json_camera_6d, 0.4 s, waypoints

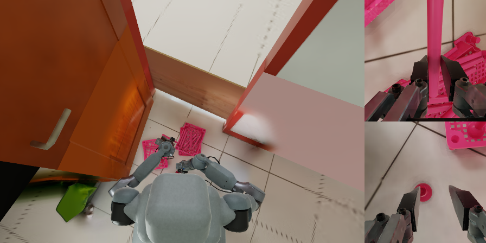R -33 366 1363, -49 37 79, -13 -93 35, 36. L -76 153 1429, 10 -8 99, 46 -88 -12, 15. Camera 1491, 0 -36 -93
{"right": {"position": [-0.033, 0.366, 1.363], "rotation": [-0.861, -0.073, -0.503, -0.128, -0.927, 0.354], "gripper": 0.036}, "left": {"position": [-0.076, 0.153, 1.429], "rotation": [-0.881, -0.471, 0.054, 0.462, -0.878, -0.120], "gripper": 0.015}}

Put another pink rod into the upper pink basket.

{"right": {"position": [-0.011, 0.383, 1.365], "rotation": [-0.859, -0.066, -0.508, -0.137, -0.926, 0.353], "gripper": 0.037}, "left": {"position": [0.009, 0.147, 1.433], "rotation": [-0.591, -0.784, 0.191, 0.752, -0.621, -0.220], "gripper": 0.000}}
